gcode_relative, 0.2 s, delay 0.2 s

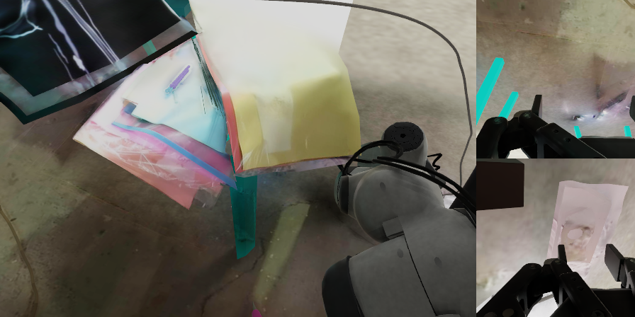R 758 -191 86, 47 -23 -85, 88 13 45, 45. L 352 654 398, 50 1 -87, 0 100 2, 87. Camera -31 0 870, 68 22 -70, 32 -95 0

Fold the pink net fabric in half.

T1 G91 G1 X0.1 Y-0.1 Z-0.5 A0.0 B0.0 C0.0 S44.4
